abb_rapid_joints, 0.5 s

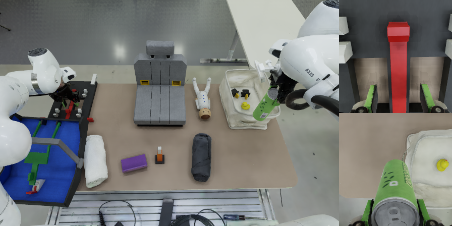R joints 13 -20 -9 -112 -4 93 -86, 448 -406 321, 0 1 -100, 100 2 0, 55. L joints 5 22 3 -105 -1 127 9, 633 484 22, 0 0 -100, -2 -100 0, 56. Camera 0 2 897, 55 -3 -83, -2 -100 3
T_ROB_R: MoveAbsJ [13.2,-19.7,-9.3,-112.2,-4.2,93.0,-85.8], vmax, fine, tool0;
T_ROB_R: g_MoveTo 55.4;
T_ROB_L: MoveAbsJ [4.8,22.2,2.9,-105.4,-1.4,127.4,8.7], vmax, fine, tool0;
T_ROB_L: g_MoveTo 56.4;

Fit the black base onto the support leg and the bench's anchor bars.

T_ROB_R: MoveAbsJ [12.7,-7.1,-11.6,-94.4,-2.5,87.7,-88.9], vmax, fine, tool0;
T_ROB_R: g_MoveTo 15.0;
T_ROB_L: MoveAbsJ [4.8,22.5,3.0,-106.2,-1.4,128.8,8.8], vmax, fine, tool0;
T_ROB_L: g_MoveTo 13.0;
